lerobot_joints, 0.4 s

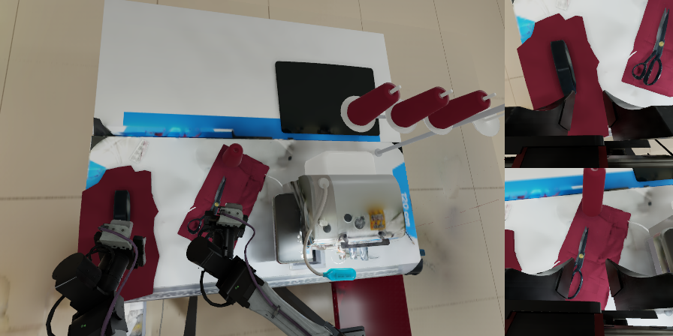R joints 51 141 125 -34 49 39, 459 135 109, 85 -14 -50, -15 -99 3, 62. L joints 29 98 66 -20 28 27, 395 394 105, 71 -14 -69, -16 -99 3, 56. Camera 447 202 852, 19 -20 -96, -4 -98 20
{"right_j1.pos": 51.0, "right_j2.pos": 140.6, "right_j3.pos": 124.8, "right_j4.pos": -33.5, "right_j5.pos": 48.7, "right_j6.pos": 39.4, "right_grip.pos": 72, "left_j1.pos": 29.1, "left_j2.pos": 97.6, "left_j3.pos": 66.0, "left_j4.pos": -19.8, "left_j5.pos": 27.7, "left_j6.pos": 27.4, "left_grip.pos": 65}

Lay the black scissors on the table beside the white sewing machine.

{"right_j1.pos": 51.6, "right_j2.pos": 145.3, "right_j3.pos": 129.3, "right_j4.pos": -32.7, "right_j5.pos": 51.3, "right_j6.pos": 40.5, "right_grip.pos": 71, "left_j1.pos": 29.5, "left_j2.pos": 93.5, "left_j3.pos": 63.2, "left_j4.pos": -17.3, "left_j5.pos": 30.7, "left_j6.pos": 28.5, "left_grip.pos": 64}
